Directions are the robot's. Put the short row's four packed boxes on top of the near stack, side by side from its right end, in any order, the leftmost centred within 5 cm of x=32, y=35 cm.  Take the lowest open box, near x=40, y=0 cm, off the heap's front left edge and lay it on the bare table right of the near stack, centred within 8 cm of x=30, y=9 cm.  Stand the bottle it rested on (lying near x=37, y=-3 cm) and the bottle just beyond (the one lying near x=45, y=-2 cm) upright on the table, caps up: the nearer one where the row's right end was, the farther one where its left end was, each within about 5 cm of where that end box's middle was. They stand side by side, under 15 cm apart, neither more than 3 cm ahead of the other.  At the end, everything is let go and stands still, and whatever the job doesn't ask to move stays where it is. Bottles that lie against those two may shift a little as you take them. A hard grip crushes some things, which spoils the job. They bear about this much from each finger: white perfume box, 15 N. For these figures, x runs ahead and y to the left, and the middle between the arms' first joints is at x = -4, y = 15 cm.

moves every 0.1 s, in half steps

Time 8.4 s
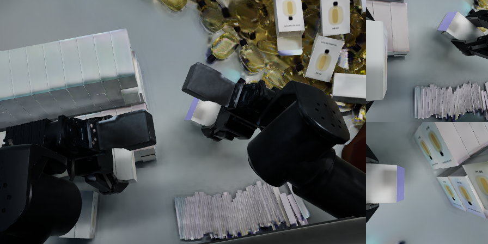C576 R514707304461590518537498593051e587652241 L474690283534594505517500401088e415641211

R485560476500510512500e477522424 L520502572502488500500
R497570477497512508500 L518502567500490500500
R500556484497506504500 L510516542
R499546490 L501530520
R501532496 L499528504e500500500
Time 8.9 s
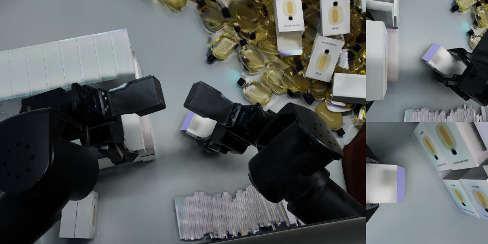C576 R513719301458588520541499591051e584655230 L476694294533594508522500403088e421644219

R501520496 L502518498e498498500
R500510498498502502519e509498507 L500510500500500500514
R498506498498502502519e511496510 L500504500500500500512
R506500503502500498513 L498502500500500500508
L498500498
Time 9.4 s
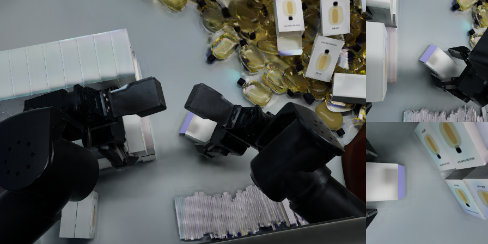C576 R513721301457588520542500591069e585655231 L476695294534594508522500403099e420643219

R507486497 L491478495500504500500
R513474492500504498500 L485458494498506500500
R522456489500506498500 L466440481500510500500
R524446485500506498500e528494500 L453432465502514500500
R532456501500506498500e527492506 L453466449502512502500
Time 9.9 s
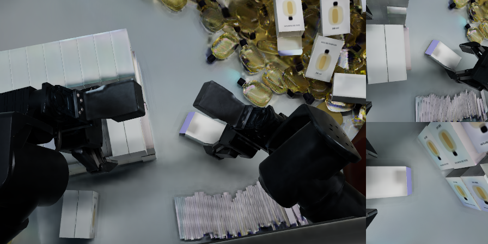C576 R518712299460589521546499589069e589654231 L469683289534594505514501401099e412638216

R534468513502504498500 L463500438500508500500
R539472520503506496500 L468516429498508500500e455464435
R524482514 L479510454e469472463
R525488522502504498495 L479510454498506502505
R534492529500506498495 L474512442498508500505
